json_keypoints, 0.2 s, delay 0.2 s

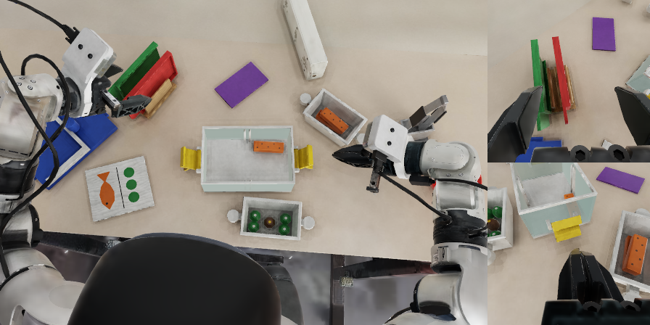R 307 -147 61, 11 80 -58, 99 -13 0, 0. L 347 199 119, 59 -44 -68, -59 -80 1, 69. Camera 76 -27 682, 30 5 -95, 17 -99 0
{"right": {"points": [294.6, -244.0, 131.5, 297.6, -146.1, 61.4, 317.4, -148.8, 61.4]}, "left": {"points": [276.0, 252.0, 200.3, 320.4, 163.1, 119.7, 373.2, 234.7, 118.9]}}

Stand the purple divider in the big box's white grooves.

{"right": {"points": [294.9, -244.1, 131.6, 297.7, -146.2, 61.5, 317.6, -148.8, 61.5]}, "left": {"points": [311.5, 187.0, 200.4, 349.1, 100.3, 114.0, 404.1, 170.9, 113.4]}}
